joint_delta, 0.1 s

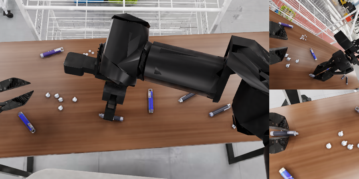R joints -68 -11 89 -79 -44 76 45, 370 10 61, -28 16 -95, 92 -22 -31, 14. L joints -35 81 -76 -104 29 -17 -16, 428 219 147, 48 -72 -50, -87 -30 -39, 18. Camera 145 -10 901, 34 -6 -94, -6 -100 5

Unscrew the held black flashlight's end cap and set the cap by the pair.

R488492491479491518500486 L499497501478505524509501
